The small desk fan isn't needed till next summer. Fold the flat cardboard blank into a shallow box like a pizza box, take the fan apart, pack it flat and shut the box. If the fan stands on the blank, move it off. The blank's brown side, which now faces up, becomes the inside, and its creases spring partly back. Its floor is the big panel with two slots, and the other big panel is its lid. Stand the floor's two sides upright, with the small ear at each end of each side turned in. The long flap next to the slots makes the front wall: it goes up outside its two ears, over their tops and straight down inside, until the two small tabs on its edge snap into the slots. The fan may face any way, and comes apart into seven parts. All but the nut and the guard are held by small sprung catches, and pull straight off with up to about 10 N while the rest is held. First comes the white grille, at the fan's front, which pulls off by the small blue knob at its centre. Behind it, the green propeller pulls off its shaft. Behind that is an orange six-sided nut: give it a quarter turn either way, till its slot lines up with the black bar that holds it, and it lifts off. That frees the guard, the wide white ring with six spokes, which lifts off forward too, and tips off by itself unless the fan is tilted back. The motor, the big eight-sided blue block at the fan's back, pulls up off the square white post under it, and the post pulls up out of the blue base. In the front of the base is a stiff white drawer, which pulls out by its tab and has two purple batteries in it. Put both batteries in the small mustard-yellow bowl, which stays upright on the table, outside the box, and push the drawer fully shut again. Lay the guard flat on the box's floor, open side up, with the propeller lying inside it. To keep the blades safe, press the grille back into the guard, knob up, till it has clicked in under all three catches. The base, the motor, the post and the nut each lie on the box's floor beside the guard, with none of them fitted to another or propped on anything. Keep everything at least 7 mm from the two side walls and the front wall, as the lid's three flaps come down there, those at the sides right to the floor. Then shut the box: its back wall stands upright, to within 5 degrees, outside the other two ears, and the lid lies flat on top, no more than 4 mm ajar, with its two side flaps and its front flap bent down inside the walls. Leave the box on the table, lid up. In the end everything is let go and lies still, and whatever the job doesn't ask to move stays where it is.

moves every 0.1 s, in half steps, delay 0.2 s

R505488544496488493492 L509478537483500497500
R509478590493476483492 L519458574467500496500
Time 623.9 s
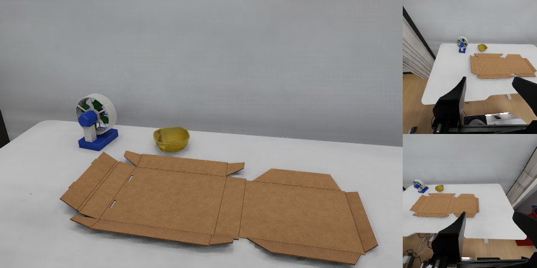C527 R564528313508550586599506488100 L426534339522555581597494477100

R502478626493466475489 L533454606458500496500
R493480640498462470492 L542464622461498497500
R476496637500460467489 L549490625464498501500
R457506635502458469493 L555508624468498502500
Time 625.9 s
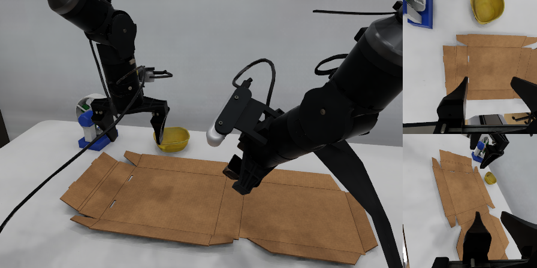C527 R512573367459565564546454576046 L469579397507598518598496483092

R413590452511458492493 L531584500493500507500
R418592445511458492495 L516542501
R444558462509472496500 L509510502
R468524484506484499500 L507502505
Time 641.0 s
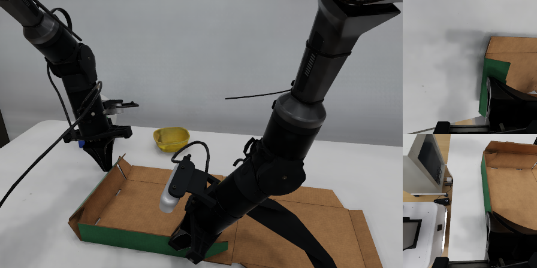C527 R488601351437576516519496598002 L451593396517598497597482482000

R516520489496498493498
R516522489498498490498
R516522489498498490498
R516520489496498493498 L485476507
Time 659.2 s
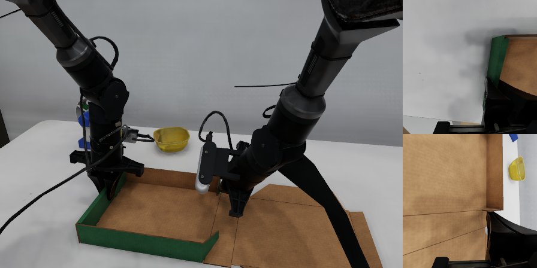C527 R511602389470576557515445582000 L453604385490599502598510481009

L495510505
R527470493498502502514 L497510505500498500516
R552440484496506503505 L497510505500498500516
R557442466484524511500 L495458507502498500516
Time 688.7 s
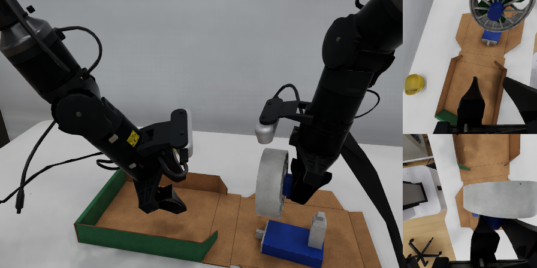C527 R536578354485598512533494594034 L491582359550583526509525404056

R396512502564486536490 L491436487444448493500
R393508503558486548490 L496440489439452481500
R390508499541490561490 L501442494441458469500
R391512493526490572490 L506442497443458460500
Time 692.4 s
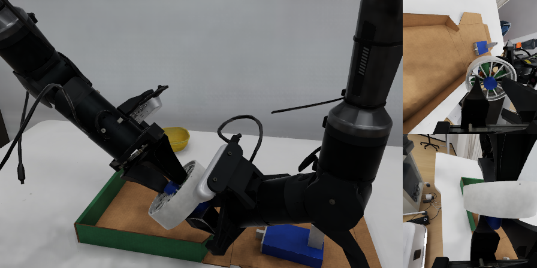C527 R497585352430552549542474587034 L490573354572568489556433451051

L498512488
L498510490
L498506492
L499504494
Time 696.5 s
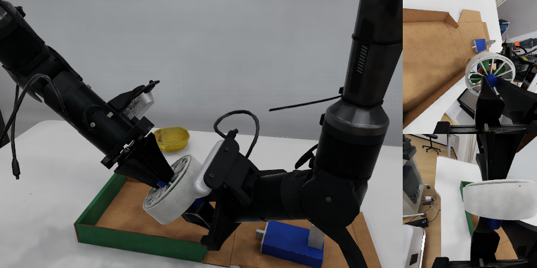C527 R496583353428549550542473587034 L487571353572568487555432452025

R510518490493500495490 L496492499
R505510493 L496492499
R499506496 L496492499
R497502496 L497494496
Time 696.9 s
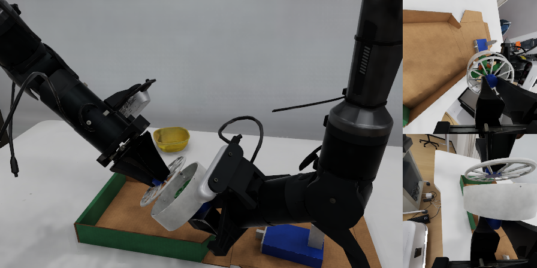C527 R498586352431553549542475587034 L486570353572568487556432453025

L499496496
L499498496
L480482500
L462466503
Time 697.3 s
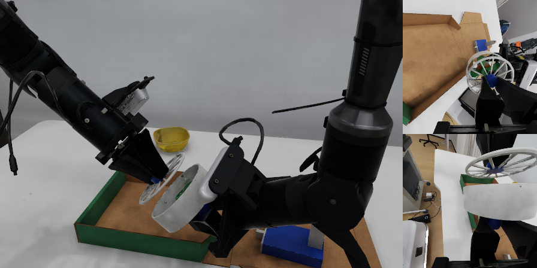C527 R499586352431554549542475587034 L485570353572568488556433452025

L428492516498492519490
L403528527497484539490
R498496500502500502490 L385556539498478553490
R496492501 L377566549499476559490
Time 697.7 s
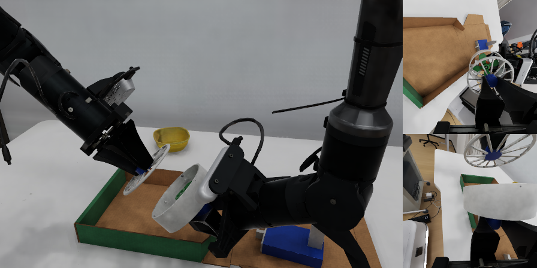C527 R499586352431554549543475587034 L477567355569572489560435454025

R494490503505498503490 L376566553501474559490
R493488504505498505490 L376566555503474558490
R493488504505498505490 L376568555503474558490
R494490503 L375568557501474559490
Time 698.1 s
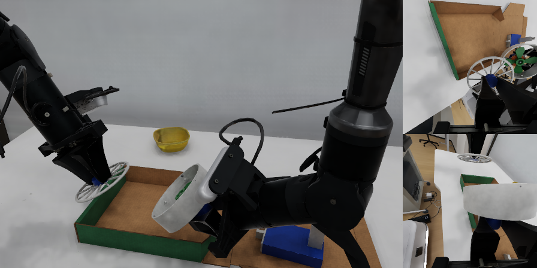C527 R498586352431554549543475587034 L458577361544590495583458463025

R496492501 L382570556503474558490
R496494501 L388572553503476556490
R496494501 L426580541505484536490
R496496501 L459586528503492518490
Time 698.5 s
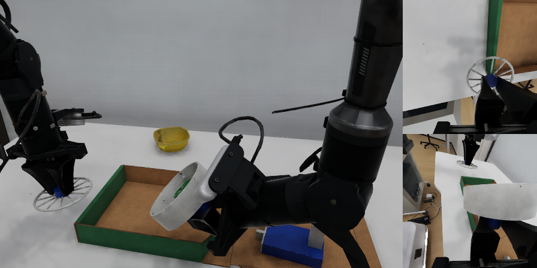C527 R498585352430552549542475587034 L438588367512599497596488476025

R498496500 L486572521505498505490
L496558513
L499542506
L500536502
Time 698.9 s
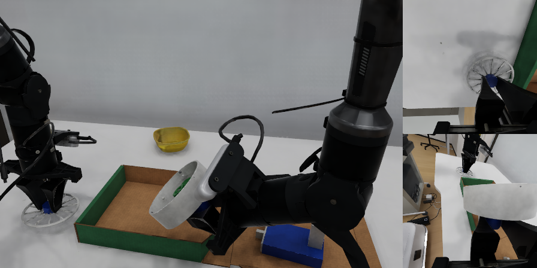C527 R498585352430551549542475587034 L430600371500600499598500481025

L500530502
L500528502
L500520502
L500514502
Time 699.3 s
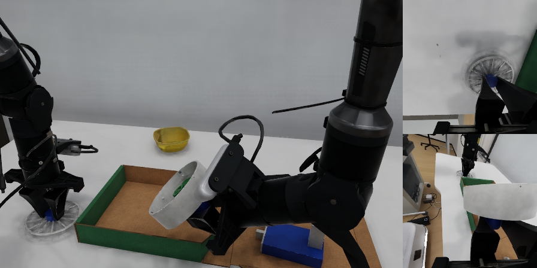C527 R498585352430551549542475587034 L430604371500600500598500481025

L500510500
L500510500
L500508500
L500506500
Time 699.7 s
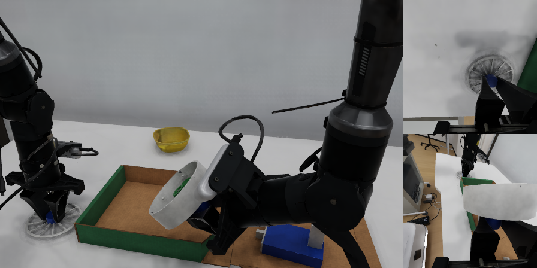C527 R498585352430551549542475587034 L430606371500600500598500481025

L500504500
hold
L500502500500500500518
L500500500500500500518
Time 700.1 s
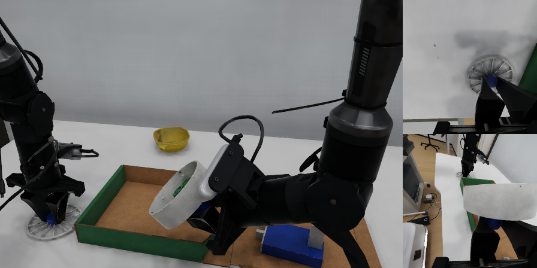C527 R498585352430551549542475587034 L430607371500600500598500481025

L500500500500500500514
hold
hold
hold
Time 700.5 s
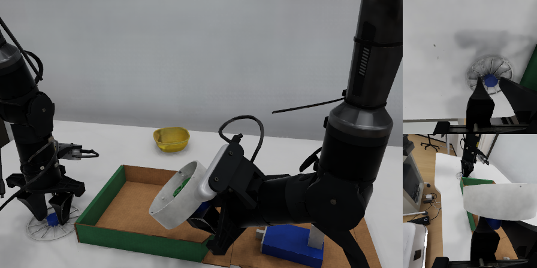C527 R498585352430551549542475587034 L430607372500600500598500481042

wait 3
L504460497
L506422497
L532404488499506486500
L559408476499512474500
L592422470498518460500
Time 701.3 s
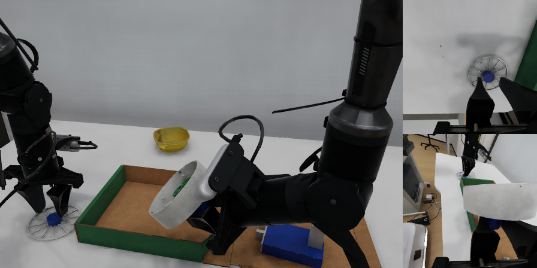C527 R498585352430551549542475587034 L430600372500600501598500481042

L611432462499522451500
L620436456498524449500
L622438456500524447500
L622436458502524447500
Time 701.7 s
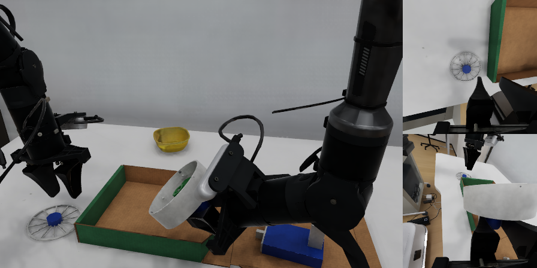C527 R498585352430551549542475587034 L443588368520598500595481474042

L622434458502524447500
L622432458502526447500
L622430458501526445500
L622430458503524444500
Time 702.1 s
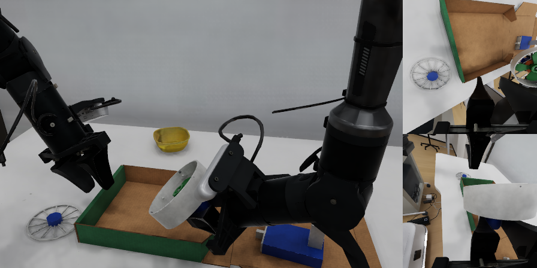C527 R498585352430551549542475587034 L461580361546589496582456464042

L624428455503524444500
L586446469503518461500
L548466483501510475500
L521482492500506488500
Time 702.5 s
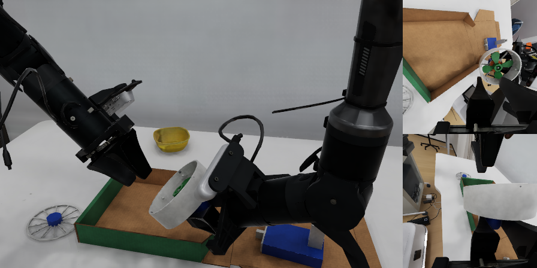C527 R498585352430551549542475587034 L479571355567574490563437455042

L513488493500504492500
L511490494499504494500
L511490494499504494500
L509492494
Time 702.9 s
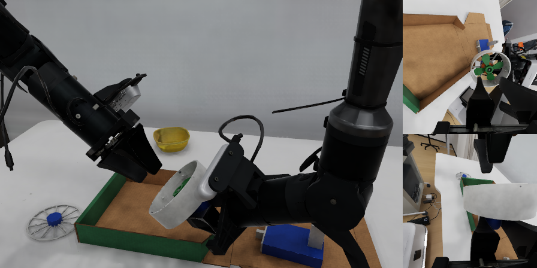C527 R498585352430551549542475587034 L482569354571570489558434453042

L507494496
L506496499
L502498502
hold
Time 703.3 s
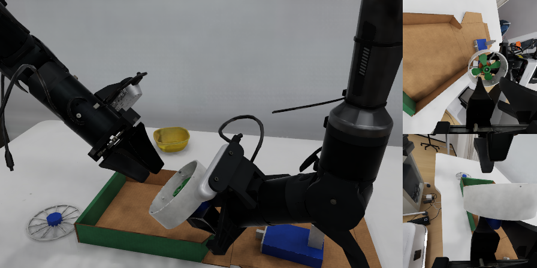C527 R498585352430551549542475587034 L483568353572568488556432453042

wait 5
L522520496
L543538492502498500500
L546542493
L535536499
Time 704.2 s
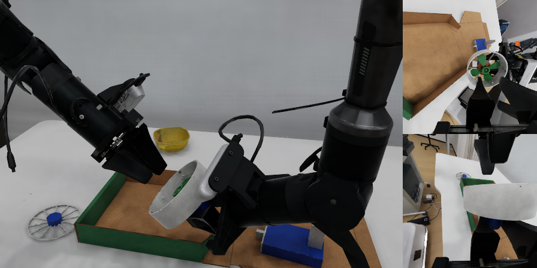C527 R498585352430551549542475587034 L485569353572568486555432452042

L522528500
L518524499
L514518499
L513516502
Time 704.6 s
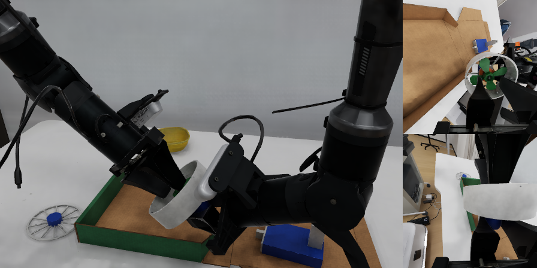C527 R498585352430551549542475587034 L491574352573568487555432453042

L507510503
L503508504
L500504502
L500504502
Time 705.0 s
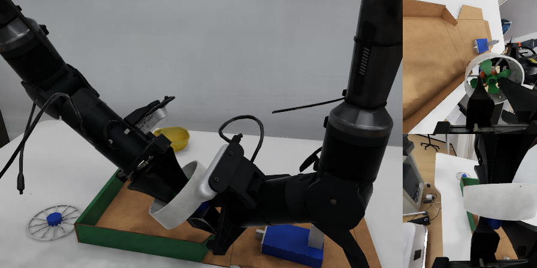C527 R498585352430551549542475587034 L493576351573568488556432453042

L498504502
L498504502
L498504502
hold
L500502500500500502460
L500502500500500500460
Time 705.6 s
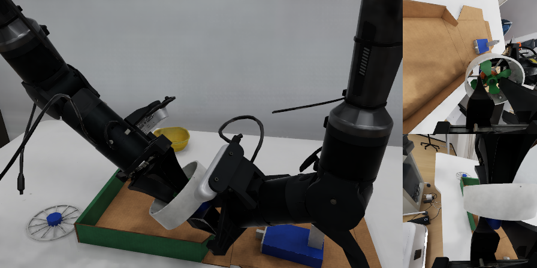C527 R498585352430552549542475587034 L493577351572568488556432452042

L500500500500500500474
L498502500500500500478
L498502500500498500478
L498502500500498500478
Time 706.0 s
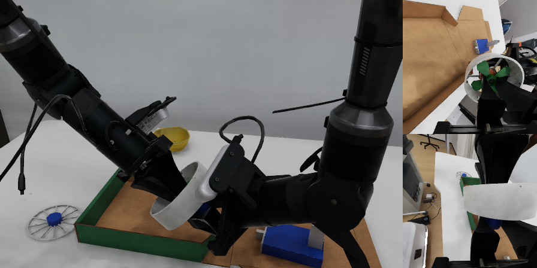C527 R498585352430552549543475587034 L493577351572568488556432452022

hold
hold
hold
hold
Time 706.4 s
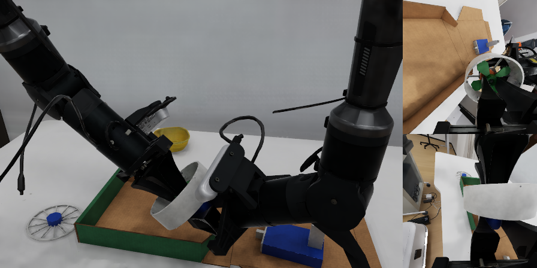C527 R498585352430552549543475587034 L493577351573568489556432452022

hold
hold
R500502500500500500490 L494498501
R502504500498502498490 L492496502
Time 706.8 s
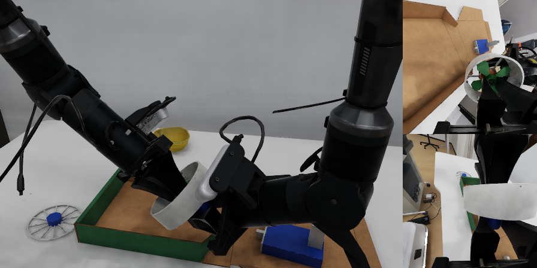C527 R498585352430552549543475587034 L493577351573568489556432452022

R504508499 L488492500
R506510499497502496490 L486490501
R506510499 L484488501
R508512500497502494490 L484488503
R510514500495504495490 L480484504
R512516500495504493490 L475480507
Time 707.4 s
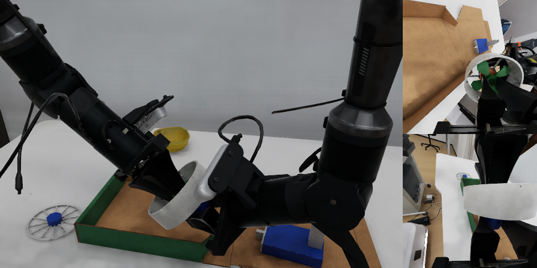C527 R497584352429551549542475587034 L492576351573568488556432452022

R514518499495504493490 L473476509
R518520499495504493490 L471476510
R514518499495504493490 L479482508
R510512498495502497490 L490488502
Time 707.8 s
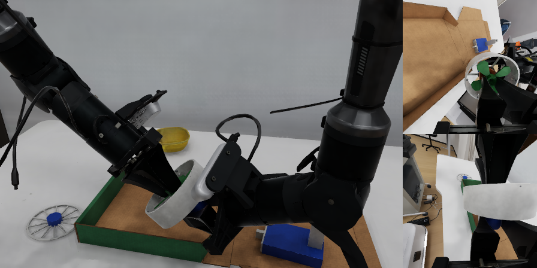C527 R497584352429551549542474587034 L489574352572568488556432452022

R504508497 L497488496
L499488496
L501488494
L501488494
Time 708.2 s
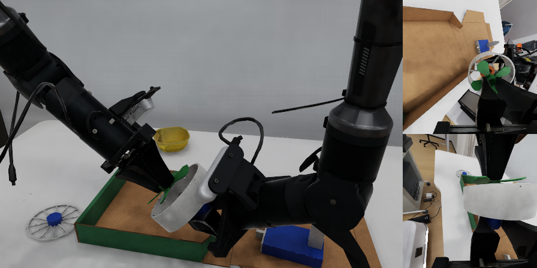C527 R498586352431554549542475587034 L487573353572569490557433453022

L501490496
L501494496
L501496496
L502496498
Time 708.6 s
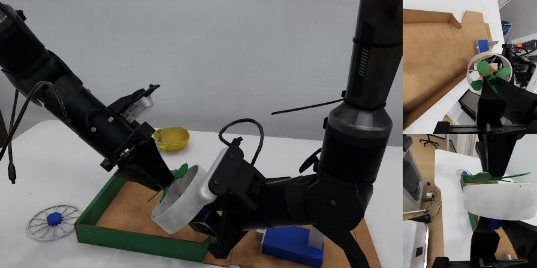C527 R498586352431554549542475587034 L487572353572569490557433452022

hold
hold
L480482504500502502490
L462466505
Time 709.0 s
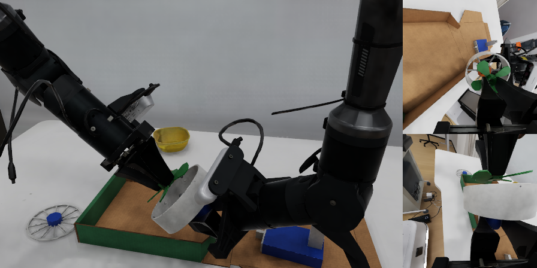C527 R498586352431554549542475587034 L487572352572568489556432452022

L436488537500494518490
L419518567498486533490
R498496500 L408540591501480545490
R496492501502500502490 L404550600501478549490
